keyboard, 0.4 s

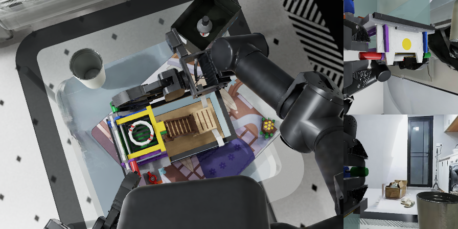R -130 998 242, -94 2 -34, 1 100 1, 18. L -87 998 68, 45 0 89, -1 -100 1, 15. Camera 1174, 0 98 21, 100 0 0

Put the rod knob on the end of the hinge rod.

R> d2 s5 x18 L> d1 x15
